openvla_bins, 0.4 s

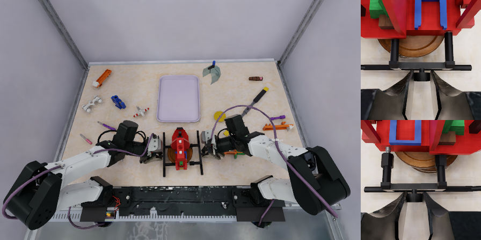R 101 144 840, -85 30 44, -5 -87 49, 24. L -87 154 839, 86 22 46, 5 87 -49, 24. Camera 855, -2 -49 -87

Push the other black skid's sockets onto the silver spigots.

121 128 128 128 128 128 0 128 128 128 129 126 128 0
